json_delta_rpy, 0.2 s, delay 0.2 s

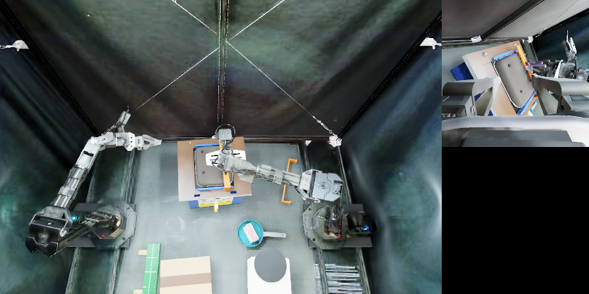R 245 -15 207, 52 4 -85, -8 100 0, 20. L 256 246 307, 29 -86 -41, -36 -50 79, 42. Camera -223 18 1238, 45 -2 -90, 0 -100 2

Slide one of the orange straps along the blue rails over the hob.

{"right": {"position": {"x": -0.6, "y": 3.7, "z": 0.5}, "grip": 0.00}, "left": {"grip": 0.69}}
